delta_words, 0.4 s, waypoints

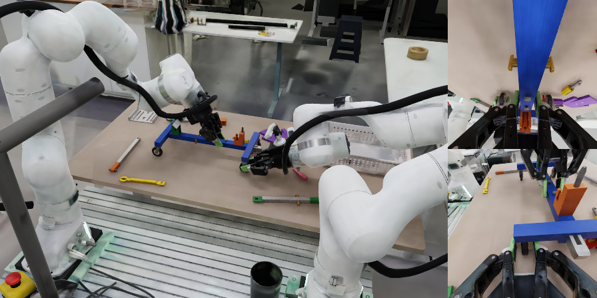R 77 797 1099, -86 43 28, 31 0 95, 30. L -14 768 1203, 48 86 -15, 29 0 96, 25. Camera 829, 0 55 83, 100 0 0

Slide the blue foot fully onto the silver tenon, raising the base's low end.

R tipaway 0 open 15 L right 0 tipaway 0 close 25
